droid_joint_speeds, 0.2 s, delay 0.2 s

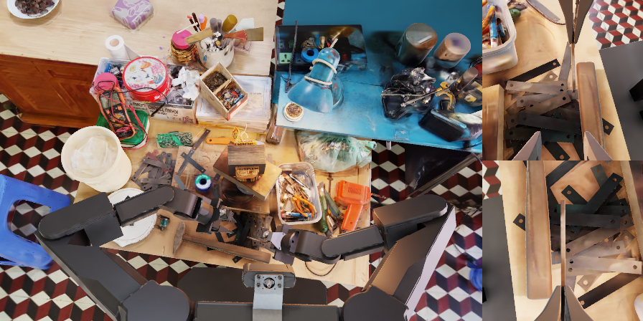R joints -62 38 114 -134 -52 -31 44, 220 -35 123, 13 52 -84, 96 -27 -2, 2. L joints 54 -51 -83 109 51 -44 -24, 264 81 152, -21 -73 -65, -97 26 1, 29. Camera 49 50 1267, 35 0 -93, 3 -100 1

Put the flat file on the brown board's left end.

[0.07, 0.03, -0.08, 0.02, 0.02, 0.07, 0.01, 1.00, 0.01, 0.00, 0.00, 0.00, 0.02, -0.01, -0.01, 0.70]
